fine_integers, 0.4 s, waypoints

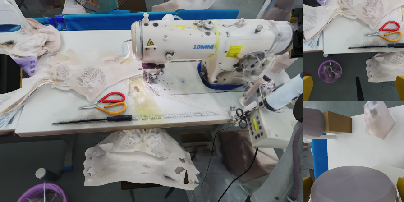R 515 -541 207, 59 -30 -75, -79 1 -62, 94. L 278 267 307, 49 -2 -87, -3 -100 1, 94. Camera 53 2 554, 55 -9 -83, -9 -99 4
51539,-54077,20708,-18144,20313,-9620,9400,27845,26685,30748,30236,-428,7844,9387

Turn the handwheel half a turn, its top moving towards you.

50952,-53665,20180,-15653,18456,-11398,7540,27843,26686,30755,30230,-427,7866,9400
